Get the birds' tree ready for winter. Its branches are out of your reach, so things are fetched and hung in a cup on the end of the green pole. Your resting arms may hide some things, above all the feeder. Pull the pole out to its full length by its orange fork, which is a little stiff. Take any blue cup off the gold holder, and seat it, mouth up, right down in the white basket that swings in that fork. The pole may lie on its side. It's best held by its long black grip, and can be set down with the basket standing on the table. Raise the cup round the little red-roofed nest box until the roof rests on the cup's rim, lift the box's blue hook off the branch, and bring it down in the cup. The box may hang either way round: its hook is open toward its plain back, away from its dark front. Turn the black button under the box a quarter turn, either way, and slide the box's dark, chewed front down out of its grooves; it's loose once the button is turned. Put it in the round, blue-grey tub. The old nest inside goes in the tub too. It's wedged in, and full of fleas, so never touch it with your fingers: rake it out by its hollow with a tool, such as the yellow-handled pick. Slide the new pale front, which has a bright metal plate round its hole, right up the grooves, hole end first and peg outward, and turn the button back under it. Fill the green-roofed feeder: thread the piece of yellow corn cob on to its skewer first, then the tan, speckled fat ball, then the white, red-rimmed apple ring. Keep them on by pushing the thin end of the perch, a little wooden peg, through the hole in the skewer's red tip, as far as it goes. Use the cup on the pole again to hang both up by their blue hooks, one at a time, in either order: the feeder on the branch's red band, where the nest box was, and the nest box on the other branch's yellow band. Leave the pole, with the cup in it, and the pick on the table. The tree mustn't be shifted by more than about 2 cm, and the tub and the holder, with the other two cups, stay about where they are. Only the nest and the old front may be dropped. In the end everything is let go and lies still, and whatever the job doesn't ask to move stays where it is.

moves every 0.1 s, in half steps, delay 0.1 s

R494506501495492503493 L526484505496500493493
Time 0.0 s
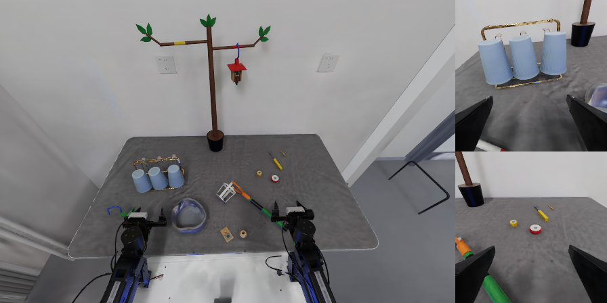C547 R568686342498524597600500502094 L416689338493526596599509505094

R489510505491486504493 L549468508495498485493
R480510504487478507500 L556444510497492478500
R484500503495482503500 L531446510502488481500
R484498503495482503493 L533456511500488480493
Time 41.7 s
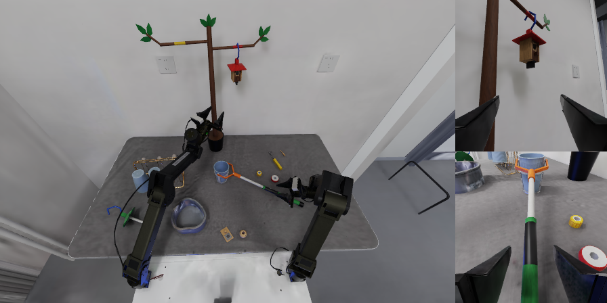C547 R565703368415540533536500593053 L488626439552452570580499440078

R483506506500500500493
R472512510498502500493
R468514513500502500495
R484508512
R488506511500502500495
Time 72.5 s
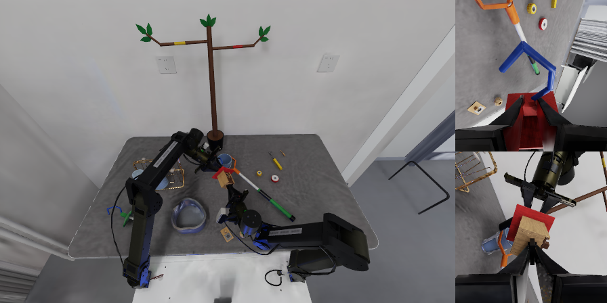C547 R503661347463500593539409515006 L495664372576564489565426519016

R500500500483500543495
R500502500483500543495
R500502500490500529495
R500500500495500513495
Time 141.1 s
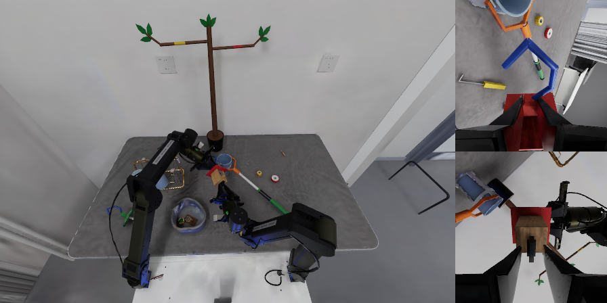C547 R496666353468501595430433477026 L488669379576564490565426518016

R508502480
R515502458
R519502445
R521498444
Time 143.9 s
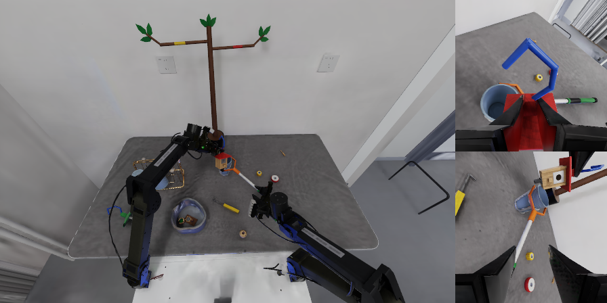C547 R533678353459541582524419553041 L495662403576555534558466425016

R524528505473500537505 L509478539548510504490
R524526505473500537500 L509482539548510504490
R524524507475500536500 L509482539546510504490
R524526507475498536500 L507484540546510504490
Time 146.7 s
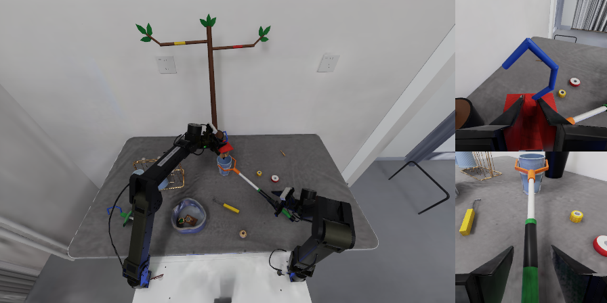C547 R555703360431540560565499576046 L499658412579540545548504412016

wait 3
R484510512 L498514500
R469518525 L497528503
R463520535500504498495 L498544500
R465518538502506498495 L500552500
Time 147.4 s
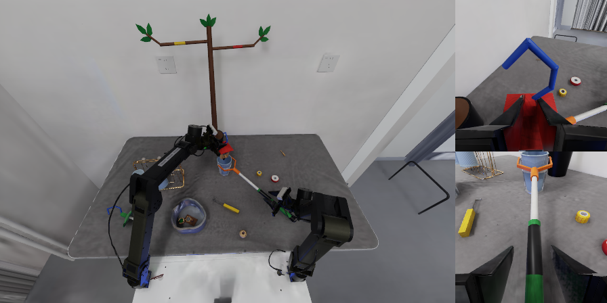C547 R550705362430540559564501577046 L499661412579540545548504412016

R480510529502506500460 L500554500
R496500517504506499460 L500550502
R502496510504504499470 L500552502
R501496504502500500481 L500554502
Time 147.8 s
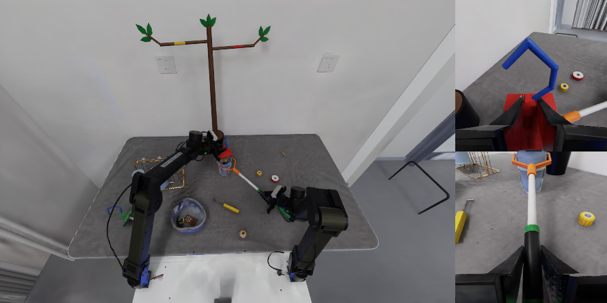C547 R547708365431541560566500575020 L499670412580540546548504412016

R501496506502500500480 L500544500
R501496504502500500480 L500536500
R501496504 L500532500
R501496504 L498534500
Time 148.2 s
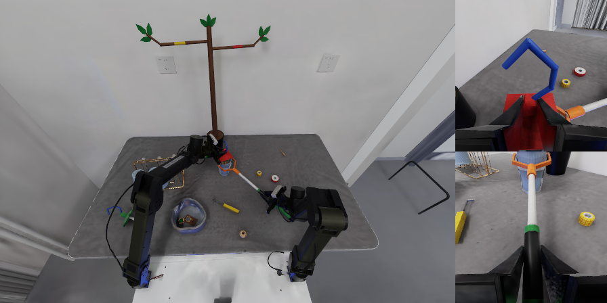C547 R547708365431541560566500575020 L499675412580539546548505412016

R501496504 L498534498
R501498504 L498528500
R500498502 L498528500
L496530501
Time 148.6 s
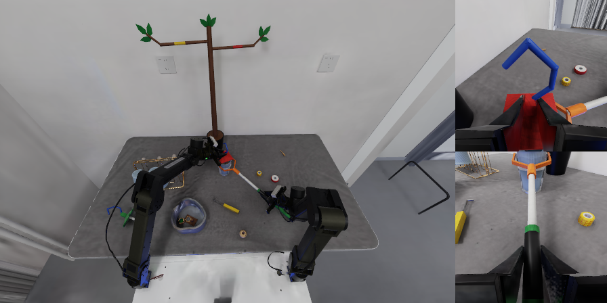C547 R547708365431541560566500575020 L499678412580539545548505412016

L496532501
L496530501
L496524499
L496520499
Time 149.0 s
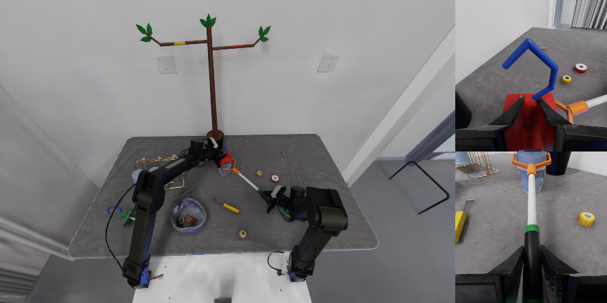C547 R547708365431541560566500575020 L499681412580539545547505412016

L496518501
L496518501
L496516501
L496516501
L496514501
L496512501
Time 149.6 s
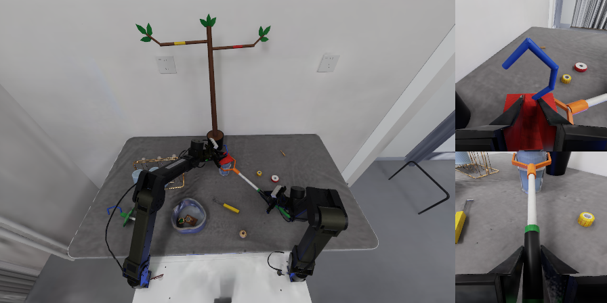C547 R547708366432541560566500575020 L499682412580539545547504412016

L496508501
L496506501
L496506501
L496506501
L496504501
L498502500
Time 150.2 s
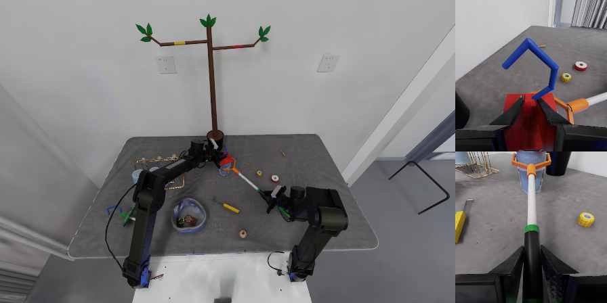C547 R547708366432541560566500575020 L499682412580539545547504412016

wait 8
L498502500500500502524
L498502500500500502524
L502498500500502500519
L513490493501506496500
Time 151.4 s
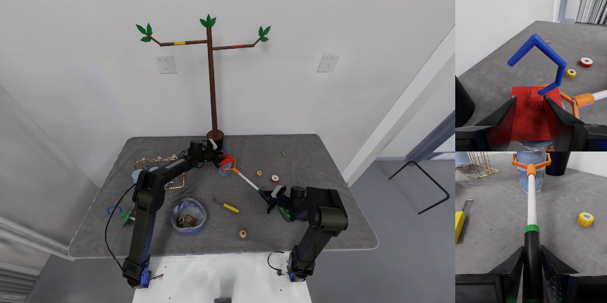C547 R547708366432541561566500575020 L496684413577542547550505414036

L513490493501506496500
L513490495503506495500
L510490498
L481482486
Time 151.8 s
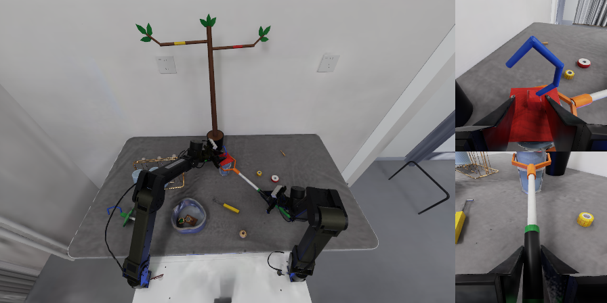C547 R547708366432541561566500575020 L497684413579541546548504413038

L453474471
L462474476
L454464486505498497500
L445466481503496495500
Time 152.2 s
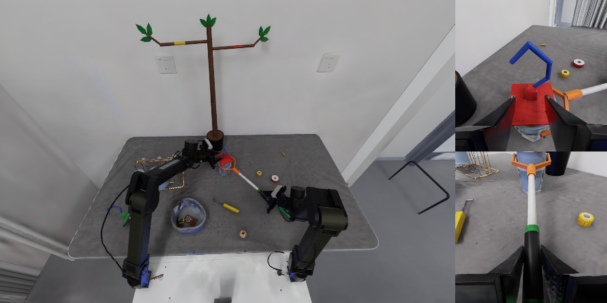C547 R547708366432541561566500575020 L491680409580540546548504412038

L455468483503498495500
R498486500 L455454500510494490500
R498472500 L449450509515492484500
R498464502 L443440512516490480500
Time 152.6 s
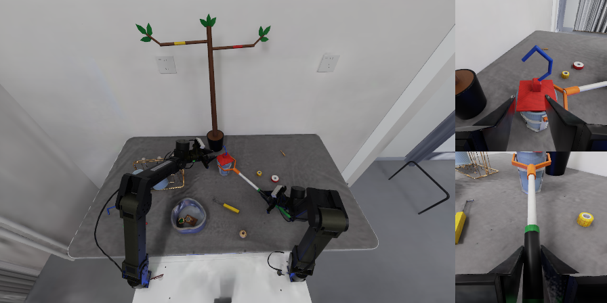C547 R547706365432541561566500575020 L483674407580535549550505414038

R499474504 L461454511513494485500
R497472505503500503490 L463454510511494485500
R493466504 L455452510512492481500
R491458506505500503490 L447438510516490478500
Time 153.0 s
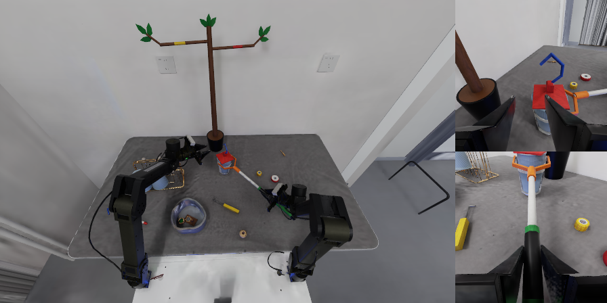C547 R547702365432541561567500574020 L475666410580522555555507417038

R493470506 L457452509511492485500
R484472512505502505490 L463452508511494485500
R471466517506504507490 L455450508513492483500
R464454522510504508490 L445440510516490478500
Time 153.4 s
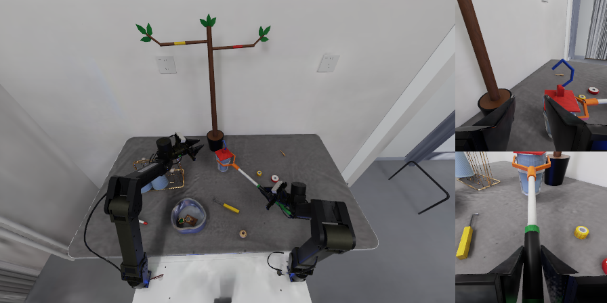C547 R545697366432539562567501574020 L467658412579509561560508420038

R477462517510502506490 L457456509511492485500
R474464522511506506490 L461454509509492486500
R465462528514508507490 L453452510510492481500
R456452534517508511490 L445440512516490478500
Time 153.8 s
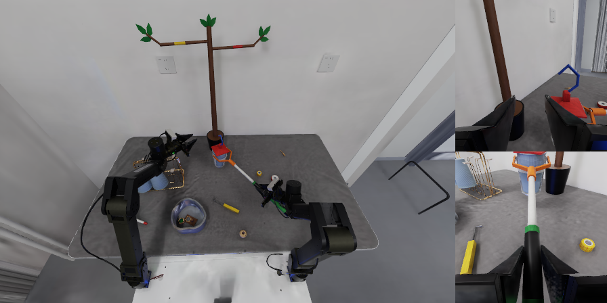C547 R538693368431535564568502573020 L459649414576497565565507424038

R471462527514506507490 L455458510511492485500
R474460530514508507490 L459460511509492484500
R467456536516510507490 L450454513510490481500
R458448540519512510490 L442444515514488479500
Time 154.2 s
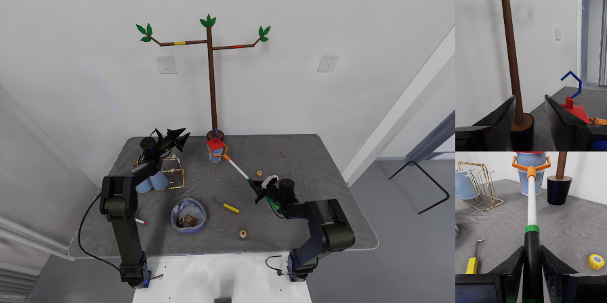C547 R531689371431529566569502572020 L450641416573484567568507427038

R472454531516510509490 L454458514509490484500
R472450533516510509490 L456458514509490484500
R465448538516512509490 L448456515510490479500
R456442544519514510490 L438444518513488477500
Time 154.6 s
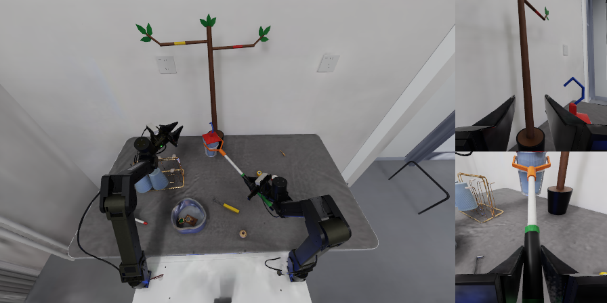C547 R523685374431524569571502570020 L442633418567471569573506431038

R472450533518512508490 L452462513508490482500
R475448534518512508490 L454460512508490482500
R468444540519514510490 L448456515510490481500
R457438546521516512490 L438446518511488477500
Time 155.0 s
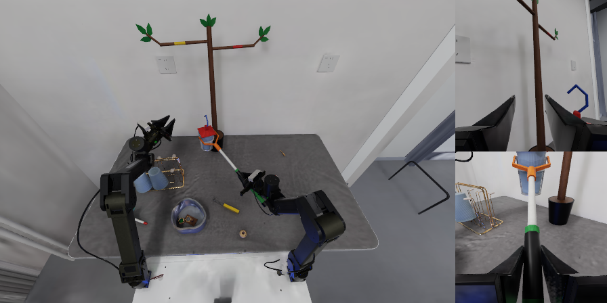C547 R516681378433518571573501568020 L434625421560459569577503436038

R473444535519512510490 L452464513506490482500
R471442535519512512490 L475486508502494489500
R462438541519514512490 L491500504497498495500
R456432544521516514490 L495502505
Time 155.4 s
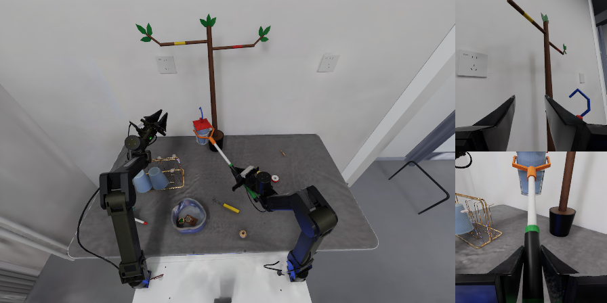C547 R507676383434512574575500566020 L427619422553451569580501440038

R455426545522516516490 L495502505
R455426547522516516490 L495502505
R457430546522516516490 L495502503
R459430546521518514490
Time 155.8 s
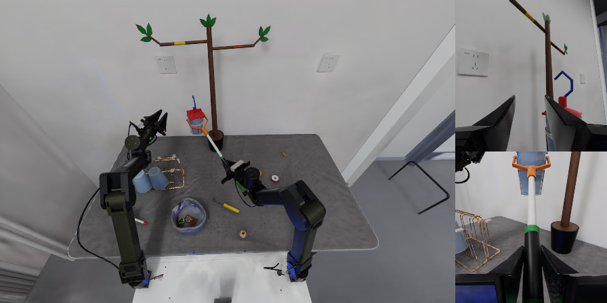C547 R496669389437503577577499563020 L426619423552451570580500440038

R457428546522518516490
R456426544520518516490
R462426543519516514490
R472430539517516513490
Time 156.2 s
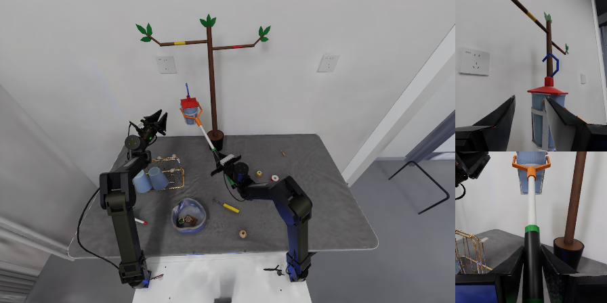C547 R486662396441494580580499560020 L426619423552452570580499440038

R479438535515514511490
R486450528512514510490
R497452523510512506490
R506452519507510505490
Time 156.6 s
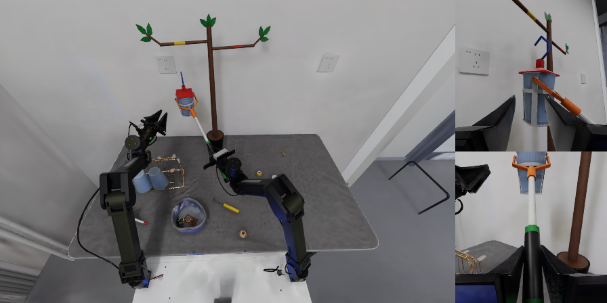C547 R479656401443488581582499557020 L426620423552452571580499440038

R512452518508510507490
R512452516508510507490
R511450514508510507490
R513448513508510508490
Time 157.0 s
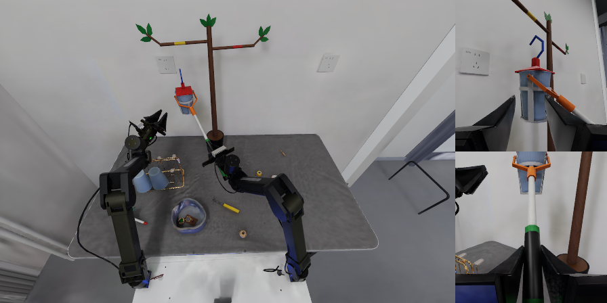C547 R478654403444489582582498557020 L426619423552452570580499440038

R513448512510510508490
R513448512510508508490
R515454511510508508490
R514460507508508507490
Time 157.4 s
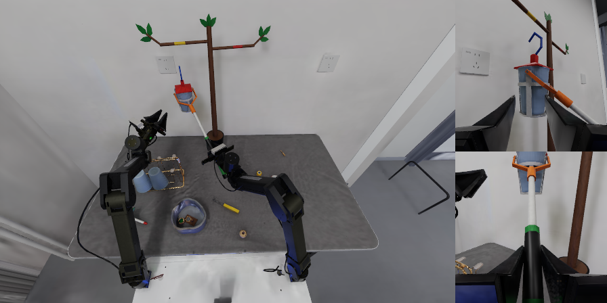C547 R478651404444488582583498556020 L426619423552452570580499440038

R514462507508508507490
R514462507508508507490
R513460505510508508490
R513460505510508508490
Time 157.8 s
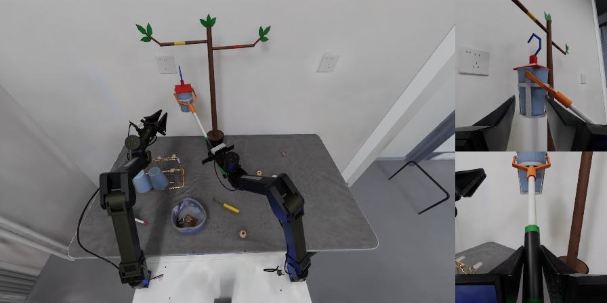C547 R478651404444489582583498556020 L426619423552452570580499440038

R513464505510508508490
R509474502505506505490
R505488503
hold
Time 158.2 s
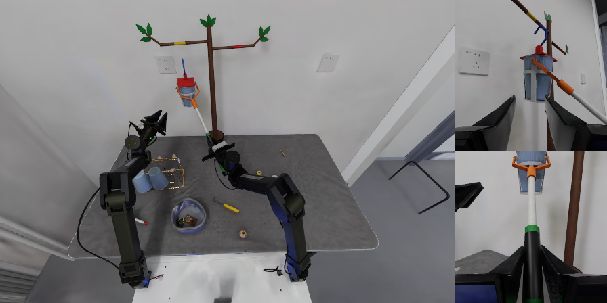C547 R480646405447483583585499553020 L426619423552452570580499440038

R498506498
R498508498
R498508498
R498506498
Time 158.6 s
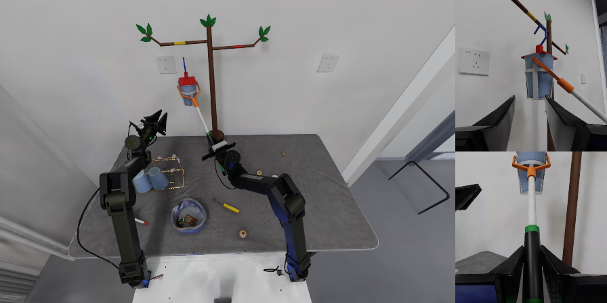C547 R480645405448483584585499553020 L426619423552452570580499440038

R498506498
R498504498
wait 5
R502480491 L490516482487492495500
R504458483 L478532464473484490500
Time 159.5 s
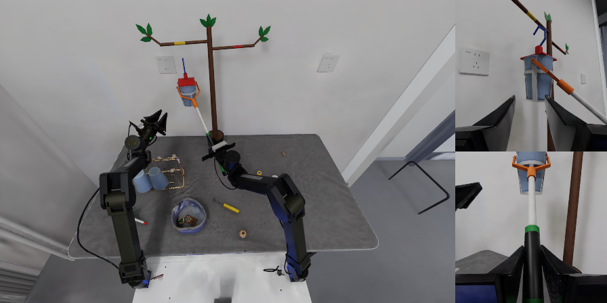C547 R480646405448484584585499553020 L426620422551453572580497441038

R505440478 L472536455467480489500
R510430479 L470540455467480489500
R508434490 L468548458464480487500
R507436496 L466548458464480487500
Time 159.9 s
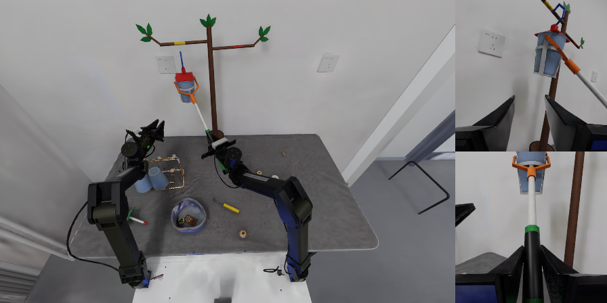C547 R480637401447484583584499554020 L422627413540466585585479452038

R504436501 L468544456464480487500
R502434502 L467544454463480488500
R502456500 L467546454463480488500
R504478499 L467548454462480486500
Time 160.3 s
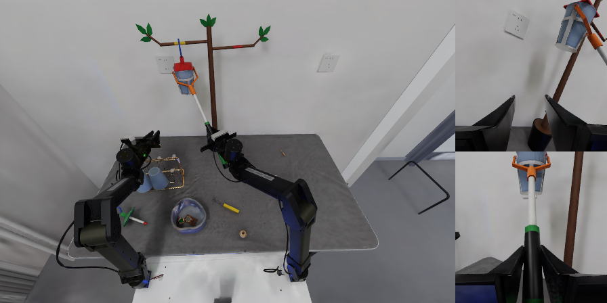C547 R481626401447484583584499554020 L417635404526484595588463470038

R500494516 L467550454462480486500
R495496534 L467550454462480486500
R493494541 L469548453463480488500
R493496542 L469548452463480488500
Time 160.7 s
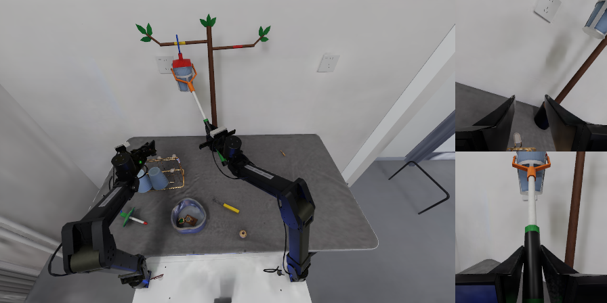C547 R479624404447484583584498554020 L411643395513506599587451492038

R493496542 L468548450463480488500
R493496542 L468548450462480486500
R495496526 L470548449464480485500
R498496511 L470544449464480487500
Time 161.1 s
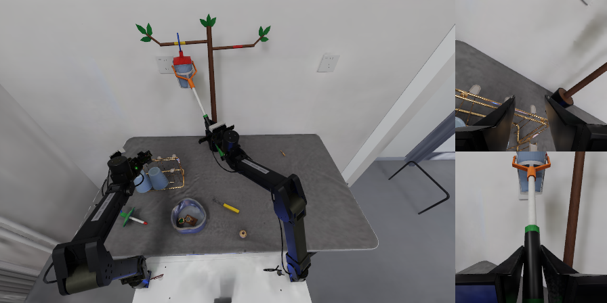C547 R478625412448485584585498553020 L406653385502530595582444516038

R500506502 L471538451464480487500
R500514502 L468536450464480487500
R500524502 L468538450464480487500
R501528504 L470538449466480487500
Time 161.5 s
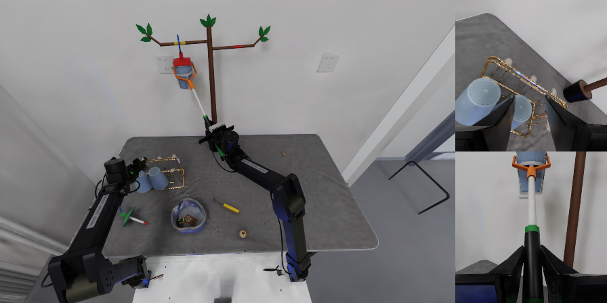C547 R478627412447485584585498553020 L400662376494553585573445540038

R501528504 L472538449466480487500
R502526502 L470536447466480487500
R503540503 L470536449464480487500
R501560506 L470540449464480487500
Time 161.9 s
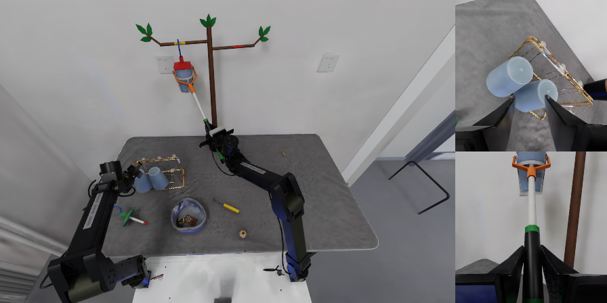C547 R478631412447483583585498553020 L395670365490571569562450561038

R501576506 L472540449464480487500
R501584506 L470538447465480489500
R501582506 L470536447465480489500
R501578506 L470538447465480489500
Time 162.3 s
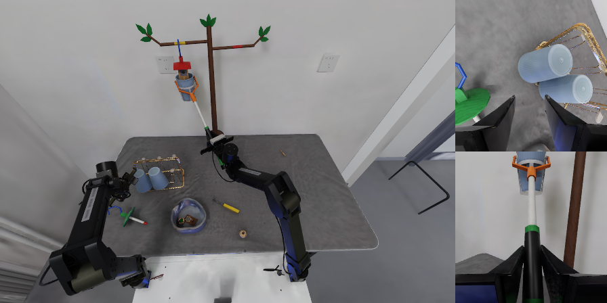C547 R478644412447483583585498553020 L390678355489587549550463578038

R503576503 L470538449464480487500
R504578501 L470538449464480487500
R519570484496494499490 L473534453467482489500
R533560464491490496490 L478530456471486490500
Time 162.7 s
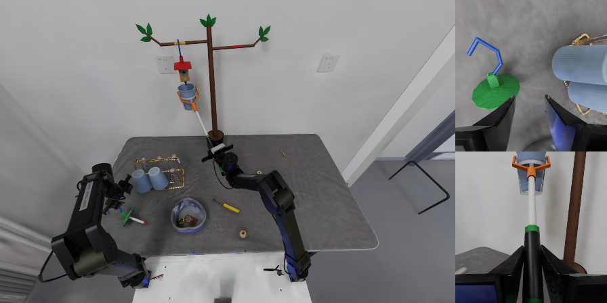C547 R478658411447484583584498554020 L385686346492596525536479591038

R534544460490488494490 L480522465476488493500
R540528458491490496490 L481522467478488495500
R543528454491488496490 L478522466476486493500
R543536452489488494490 L478524464476486493500
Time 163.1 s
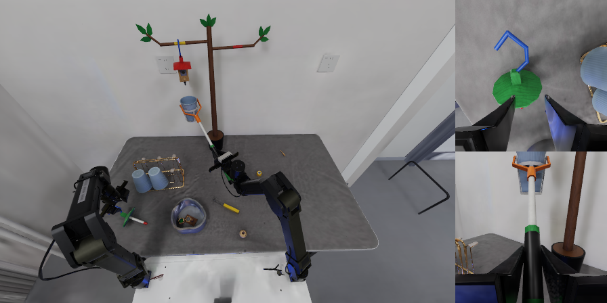C547 R485666403440491580580497560020 L381691339497600509528493596038

R541542452488488492490 L487512478485492497500
R543542452486488493490 L494502491494498499500
R541538454488488492490 L496496499
R541538454488486492490 L496498501
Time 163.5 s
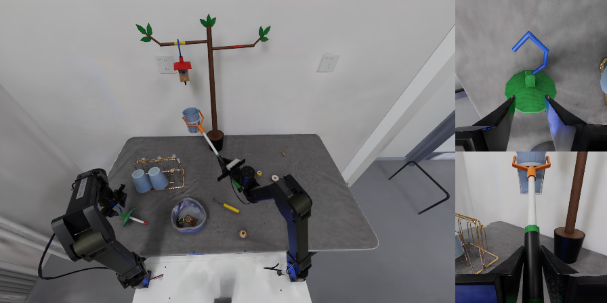C547 R493673393434499575575498566020 L380694335499600500523500597038

R545542453488488490490
R540540457490488490490 L496498501
R540542457489488488490
R543546452487486487490
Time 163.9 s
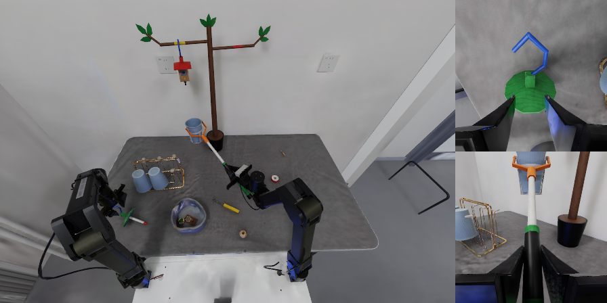C547 R501678385428506570570499572020 L379694335499600500523500597038

R536544457487488488490
R538548457487488487490
R543550454487488487490
R534544458487488488490
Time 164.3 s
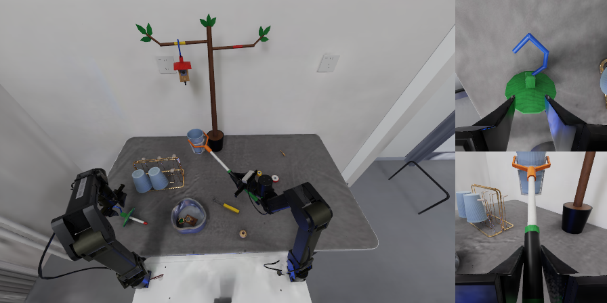C547 R509684377424515563564498577020 L379693335499600500523500597038

R534548458487488487490
R539550453486486485490
R530546459487486487490
R523554464485490489490
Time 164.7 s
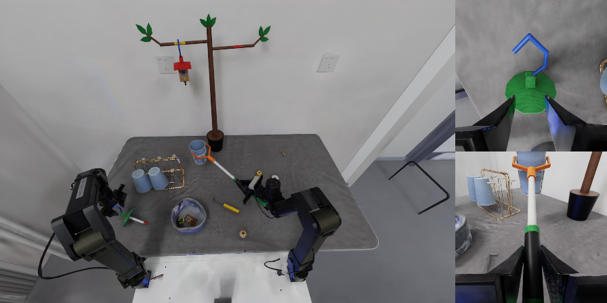C547 R516690370421523557558498581020 L379693335499600500523500597038

R520558469488492490490
R514554470488492492490
R508550482491494496490
R503542487493496497490
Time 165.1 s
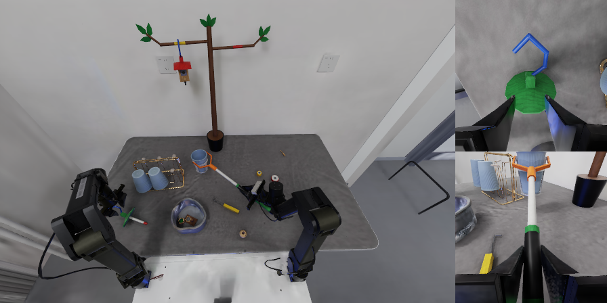C547 R519697366421529553555498583020 L379693335499600500523500597038

R501538487494496499490
R502532489494496499490
R502530489494496499490
R499528488494496499490
